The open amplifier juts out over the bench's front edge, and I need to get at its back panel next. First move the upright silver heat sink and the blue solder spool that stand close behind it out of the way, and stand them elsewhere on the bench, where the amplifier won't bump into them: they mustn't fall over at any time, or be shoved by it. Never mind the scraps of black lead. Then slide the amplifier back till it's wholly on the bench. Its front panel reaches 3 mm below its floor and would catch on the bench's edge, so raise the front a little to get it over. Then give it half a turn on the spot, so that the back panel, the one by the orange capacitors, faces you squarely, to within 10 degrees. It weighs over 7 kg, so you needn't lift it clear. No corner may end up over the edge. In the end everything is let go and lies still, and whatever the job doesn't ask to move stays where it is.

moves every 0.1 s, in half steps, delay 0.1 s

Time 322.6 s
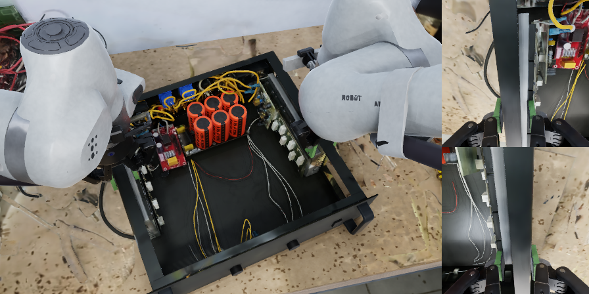C561 R545665344502600493591501540037e586534258 L457662326500600499592500540034e438534227

R469414566516502503490 L518406499
R469414568516502503490 L519406497
R469414568516502503490 L519406495
R467414568518502503490 L519406495
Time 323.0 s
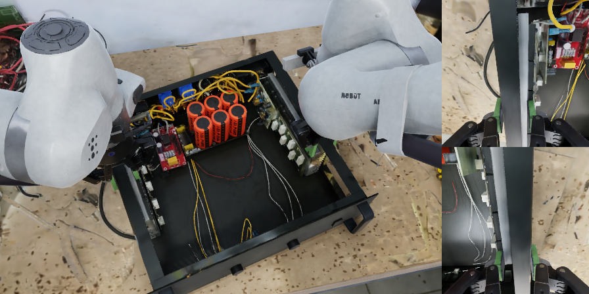C561 R545665345502600493591501540037e586535259 L457662326500600499591500540034e438534227

R467414570518502503490 L519406493
R467414570518502503490 L519406493
R466414572518502503490 L520406491
R466414572518502503490 L520406489
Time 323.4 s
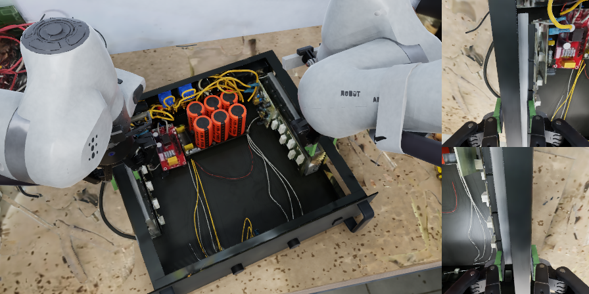C561 R545665345502600492591501541037e586535259 L457662326500600499591500541034e438534227

R466414572518500503490 L520406489502498500490
R464414571518500503490 L520406487
R464414571518500503490 L520406487
R464414571518500503490 L521406485502496500490
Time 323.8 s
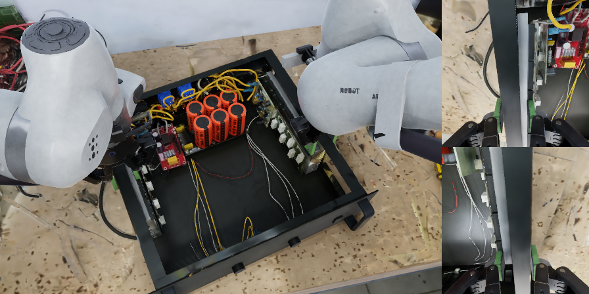C561 R545665346502600492591501541037e586535260 L457662326500600499591500541034e438534227

R464414571518498503490 L521406485
R464414571518498503490 L521406483
R463414569518498503490 L521406483502496500490
R500500500500500500490 L500500500500500500490
